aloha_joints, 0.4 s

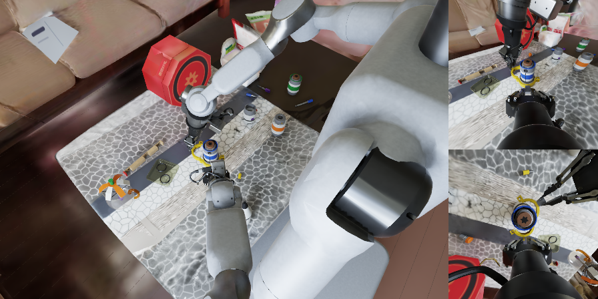R joints 8 80 -85 62 -49 26 -39, 539 7 64, 23 6 -97, -25 97 0, 12. L joints 55 -54 25 -94 -32 19 -7, 408 25 63, 56 -50 -67, -66 -75 1, 18. Camera 28 449 992, 36 -46 -82, -79 -62 0
[0.965, -0.937, 0.432, -1.634, -0.559, 0.324, -0.114, 0.20, 0.141, 1.392, -1.478, 1.077, -0.860, 0.458, -0.681, 0.13]

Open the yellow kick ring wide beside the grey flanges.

[0.962, -0.939, 0.435, -1.631, -0.556, 0.325, -0.115, 0.00, 0.128, 1.385, -1.454, 1.072, -0.880, 0.470, -0.689, 0.12]
